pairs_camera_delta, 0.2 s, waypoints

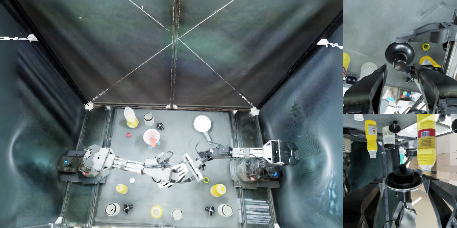R 33 328 1008, -78 60 17, 51 77 -38, 55. L 25 320 971, 16 33 93, 84 -54 4, 41. Camera 1250, 2 -44 -90

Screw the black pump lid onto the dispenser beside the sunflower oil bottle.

R: position x=+0 y=+0 z=+0 rotation rx=-0.1 ry=+0.0 rz=+0.0 grip=-21 | L: position x=+3 y=+3 z=+10 rotation rx=-0.1 ry=-0.2 rz=-0.1 grip=-1
